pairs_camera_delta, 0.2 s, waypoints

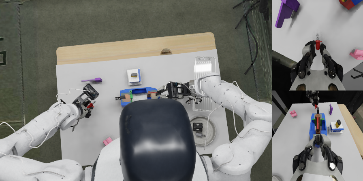R 103 14 1545, -93 15 32, -10 -98 17, 11. L -222 78 1583, 31 -10 95, 71 69 -15, 13. Camera 1625, 0 -16 -99

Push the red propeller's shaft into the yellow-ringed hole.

R: grip=-11 | L: position x=+16 y=-7 z=+7 rotation rx=+2.2 ry=+4.2 rz=+7.8 grip=-13
